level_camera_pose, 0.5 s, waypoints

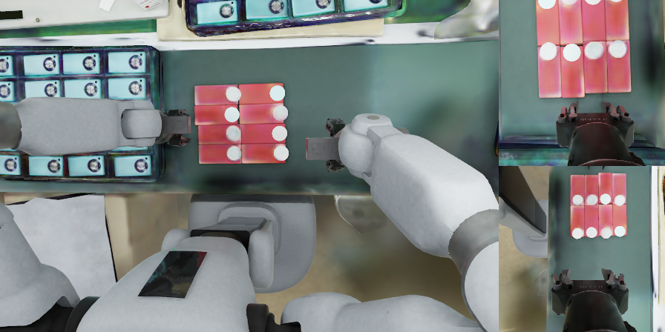R 78 910 -21, -14 99 0, -2 0 100, 72. L -299 1051 19, 10 99 -1, 1 -2 -100, 54. Camera 1215, -12 99 -8, 99 12 0
R519728245486599500498500600072 L425763255510599499501498400054

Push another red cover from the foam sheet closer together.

L425764271510599500502499400053
